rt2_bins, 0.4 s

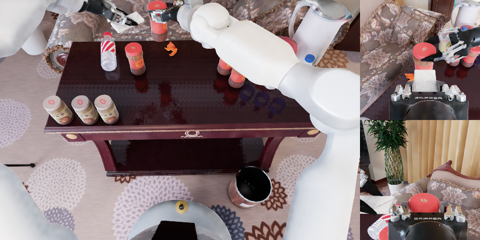R 798 119 282, 72 60 -35, 64 -77 0, 66. L 730 199 281, 47 -57 -67, -77 -64 0, 50. Camera 74 -1 764, 49 3 -87, 5 -100 0

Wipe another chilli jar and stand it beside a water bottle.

0 128 128 128 128 128 128 193 145 107 119 129 130 129 238
